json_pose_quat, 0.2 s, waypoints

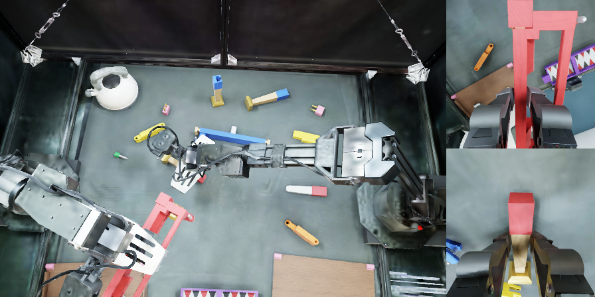R 83 82 13, 14 27 -95, -89 46 0, 19. L -131 134 266, -1 -5 -100, -43 -90 5, 14. Camera -184 -12 924, 35 0 -94, 4 -100 1
{"right": {"position": [0.083, 0.082, 0.013], "rotation": [0.134, -0.513, 0.844, 0.081], "gripper": 0.019}, "left": {"position": [-0.131, 0.134, 0.266], "rotation": [0.026, 0.976, -0.218, 0.001], "gripper": 0.014}}

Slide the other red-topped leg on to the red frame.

{"right": {"position": [0.083, 0.081, 0.015], "gripper": 0.000}, "left": {"gripper": 0.000}}
